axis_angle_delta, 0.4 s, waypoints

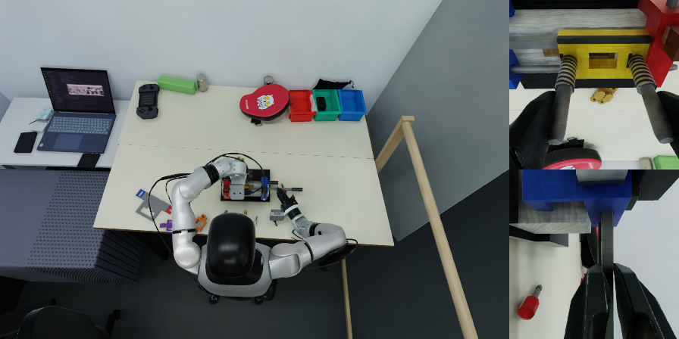R 319 -144 81, 85 52 -5, 5 1 100, 8. L 337 14 136, 26 1 -97, -2 100 0, 70. Camera -155 -40 1126, 48 0 -88, 3 -100 2

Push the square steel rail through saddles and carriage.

right position: 0.0 -1.2 0.0; rotation: 0.71 -0.68 0.17 0.5; gripper: 2.3
left position: 0.1 0.0 0.0; gripper: 8.2
